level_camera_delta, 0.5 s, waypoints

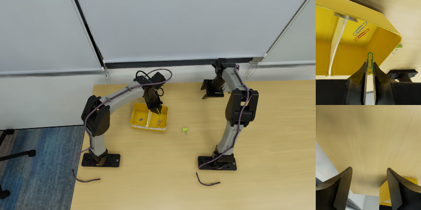R 282 889 569, -10 99 7, 3 7 -100, 60. L 5 861 434, 22 97 9, 93 -24 29, 9. Camera 989, 0 88 48, 100 0 0

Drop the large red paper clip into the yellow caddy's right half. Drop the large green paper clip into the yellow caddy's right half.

R625531580498536505501 L501521509501497503512
